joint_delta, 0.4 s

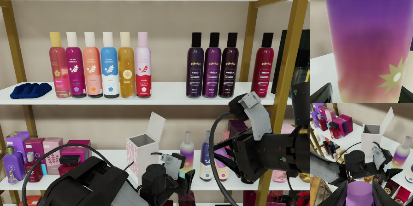R joints 4 50 72 -49 -33 -15, 238 -141 280, 71 60 -38, 64 -77 0, 26. L joints -36 134 75 60 2 0, 502 -120 40, 79 -62 1, -62 -79 0, 64. Camera -124 -7 498, 95 -1 -32, -1 -100 0

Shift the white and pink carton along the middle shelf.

R500500500500500500474 L509343297557521499501
